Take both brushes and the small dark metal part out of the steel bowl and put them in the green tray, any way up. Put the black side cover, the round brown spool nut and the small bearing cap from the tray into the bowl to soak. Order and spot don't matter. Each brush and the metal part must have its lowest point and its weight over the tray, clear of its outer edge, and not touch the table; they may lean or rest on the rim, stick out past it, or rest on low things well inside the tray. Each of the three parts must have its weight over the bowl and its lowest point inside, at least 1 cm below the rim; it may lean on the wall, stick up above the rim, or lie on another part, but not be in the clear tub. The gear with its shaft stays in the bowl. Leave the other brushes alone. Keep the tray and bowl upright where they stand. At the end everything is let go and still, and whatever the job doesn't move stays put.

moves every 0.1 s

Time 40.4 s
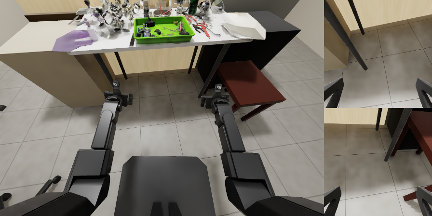C560 R577630346513554583599485495099e579606229 L438627350492552585599516500099e431606232

R500500497 L501492500498501500460 B500500498
R500499495 L502486500495502499460
R500500489 L505468503494504498460
R500499485 L504455505493505499464
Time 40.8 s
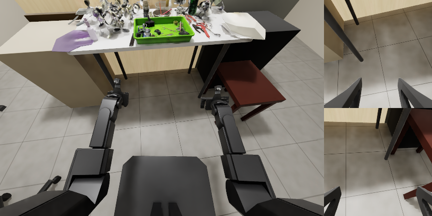C560 R576631344512555583599485495099e579606227 L441624348496563577599513494042e430606234

R500496487 L500454508498503500480
R500495485 L501456507497503499493
R501494482 L504462502491505498500
R502495479 L500456505494504499500
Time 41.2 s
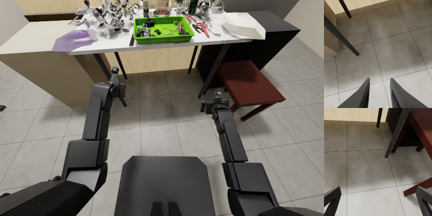C560 R575632337512555583599485496099e579607220 L443611348502573569599509487028e427603243

R503495475 L500452509494504499500
R504493473 L504456508491505499500
R505493475 L502461510494504500500
R507493474 L505461512494505499500
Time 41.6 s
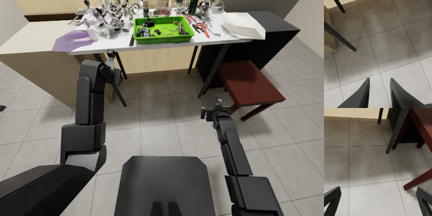C560 R574632327511556582599485497099e579606210 L445596350508581558598504480028e423596256

R508491471 L507465511490505498500e436445542
R509493472 L505467514493504499500e421432541
R508493473 L488473513492501511500
R508492474 L503476515491497503500
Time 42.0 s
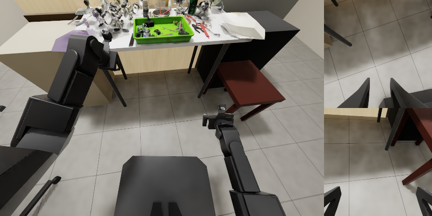C560 R574632316511556582599484497099e579604199 L447583355512587548598498479028e403574271

R507492473 L514475517493499502500
R508494473 L507474520496494504500
R508493474 L502477522496490503500
R507492476 L507478522496491502500
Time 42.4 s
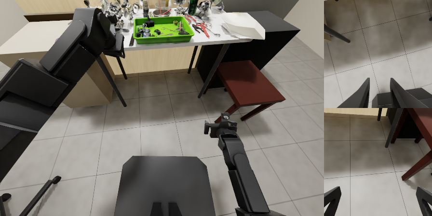C560 R574632305511556582599485497099e578601189 L453572363508590544599497488028e401553287

R507493477 L508477525496491502500e511449532
R507493480 L509480525496492502500e516453530
R507494482 L509481525497492503500
R506493489 L508490516497495501500
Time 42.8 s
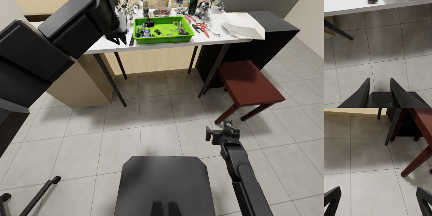C560 R574632297511556582599484497099e578597181 L456563372502591541600498499028e406537297

R506493491 L506495514498496501500
R507493492 L503495513497495501500e511475512
R507495491 L505492513498496501500e511471512
R506495493 L501488513500497503500
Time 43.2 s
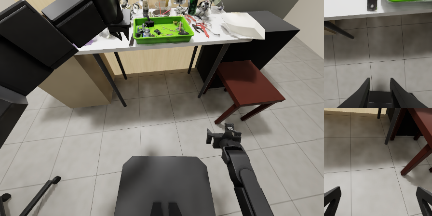C560 R574632294511556582599485497099e578596178 L458561376499592539600499505028e411530301

R506494495 L502495508499497500500
R506494497 L503501505498498500500
R507494497 L504499505498498500500e507479505
R506494497 L504496507e507473506
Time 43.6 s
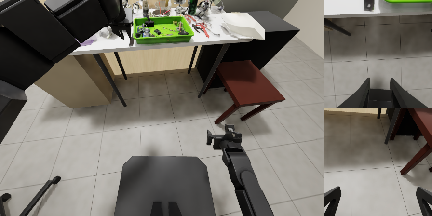C560 R574632293511555582599484497099e578595177 L460561378500593536600498507028e413526303

R506495496 L498489510501498504500
R506495496 L500495506
R506495498 L502501502
R506494500 L501502500e503492502
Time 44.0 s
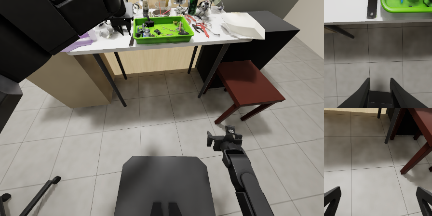C560 R574632291511556582599484497099e578594175 L460559380498593537600499509028e415521304

R506494501 Le502492501
R506494501 L497498501
R507494501 L498497501
R504496500 L498498501
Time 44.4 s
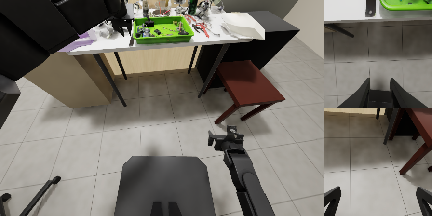C560 R575631292512555583599485496099e578594175 L460559380498593536600499509028e415520304

R502498500 L498498501
hold
hold
B505498500
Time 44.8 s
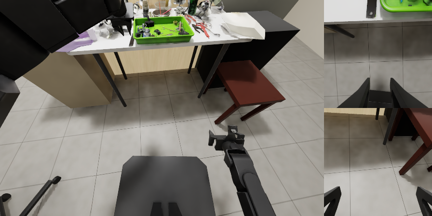C560 R575630292512554583599485496099e578594175 L460559380497593537600500509028e415519305

B510497500
B514495500
B518494500
B520493500
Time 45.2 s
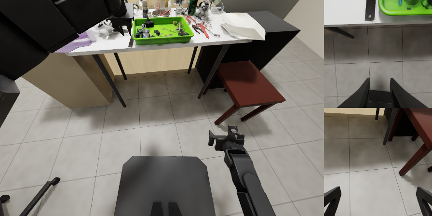C560 R578629290512555583599485495099e581593173 L463557379497593537600500509028e418518303

B520493500
B520493500
B520493500
B520493500
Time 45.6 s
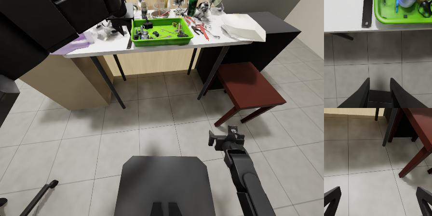C559 R575630295512555583599485495099e578593178 L460558384497593536600500509028e415519308

B520493500
B520493500
B520493500
B520493500
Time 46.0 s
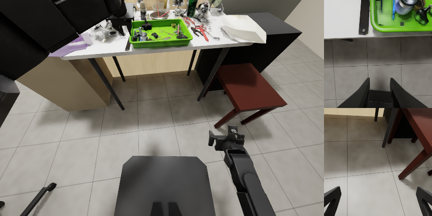C560 R577630291512555583599485496099e580593175 L462558380497593536600500509028e417518303

B520493500
B520494500
B520494500
B520493500
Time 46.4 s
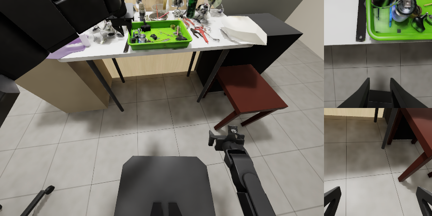C559 R577630296511555583599485497099e581594180 L460558383497593536599499510028e417519307

B520493500
B520493500
B520493500
B520493500
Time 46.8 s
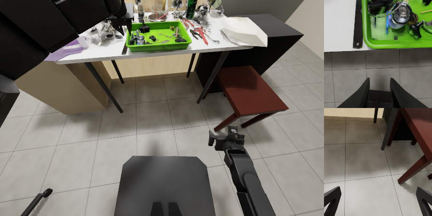C559 R575629293512555583599485495099e578593177 L460557382497593536600499509028e415518306

B520493500
B520493500
B520493500
B520493500
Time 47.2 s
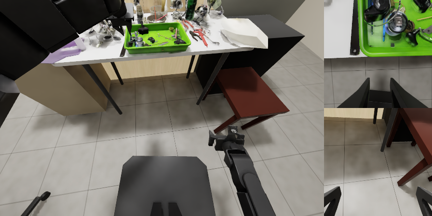C559 R577630296512555583599485496099e580593179 L461558384497593536600499509028e417518307

B520493500
B520493500
B520493500
B520493500
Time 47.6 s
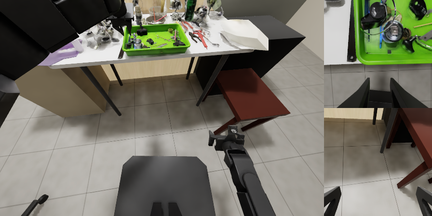C559 R577629295512555583599485496099e580593179 L462557384497593536600499509028e417518307

B520493500
B521494500
B521494500
B521494500
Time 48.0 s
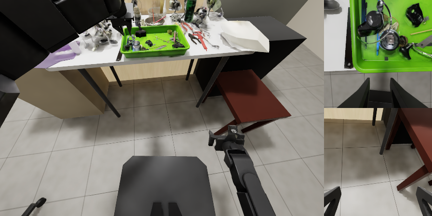C560 R573630290513555583599485495099e574594173 L458558379498593536600499508028e412519304

B520493500
B520493500
B520493500
B520493500
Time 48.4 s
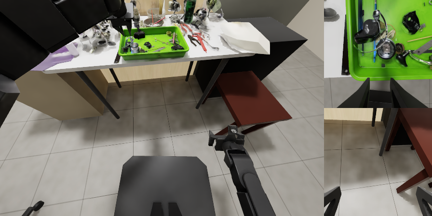C559 R577630296512555583599485496099e581594180 L462559385497593536600499509028e417519308

B520493500
B520493500
B520493500
B520493500
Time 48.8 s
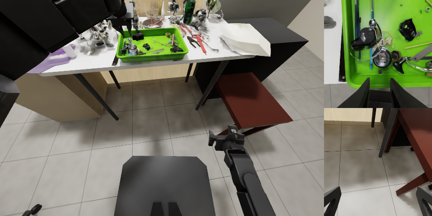C559 R577632294511555583599485497099e581595178 L460560381497593536599499510028e416521305

B520493500
B520493500
B520493500
B520493500
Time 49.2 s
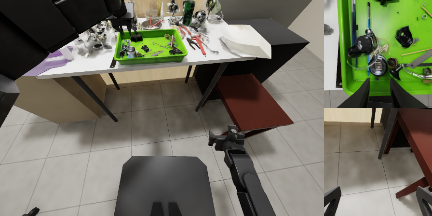C559 R578631294512555583599485495099e580594177 L463559383497593536600499509028e418520307

B520493500
B520493500
B520493500
B520493500
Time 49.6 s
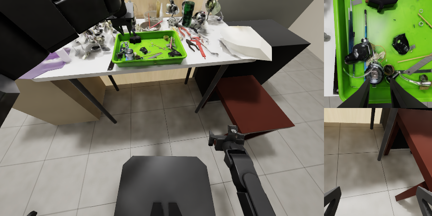C559 R577629292512555583599485496099e580592176 L461557380497593536600499509028e416517304

B520493500
B520493500
B520494500
B520494500
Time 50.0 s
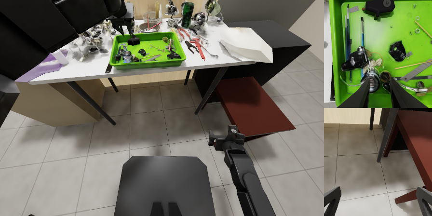C560 R577631293513555583599485494099e579594177 L463559383498593536600499508028e417519308

B520494500
B520493500
B520493500
B520493500
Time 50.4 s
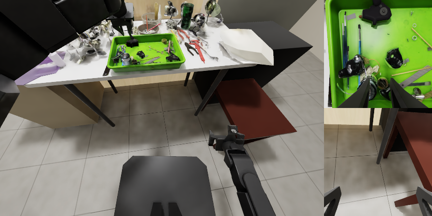C560 R574630292513555583599485494099e575594176 L460558383498593536600499507028e414519307

B520493500
B520493500
B520493500
B520493500
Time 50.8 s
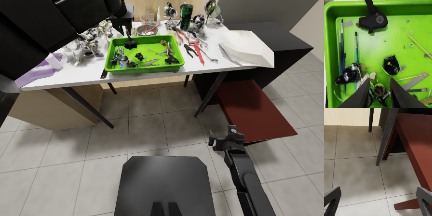C560 R570630292513555583599485494099e572593176 L456558382498593536600499508028e410518307

B520493500
B520493500
B520493500
B520493500
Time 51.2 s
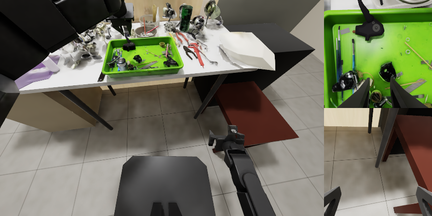C560 R574632293512555583599485495099e576595176 L459560382497593536600499509028e413520306

B520493500
B520493500
B520493500
B520493500
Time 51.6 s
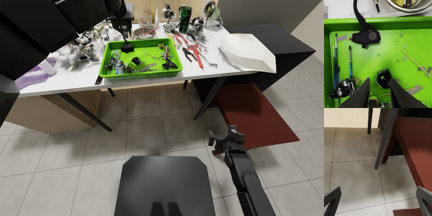C560 R577633292513555583599485495099e579596175 L462561381497593536600499508028e417521305

B520493500
B520493500
B520493500
B520493500
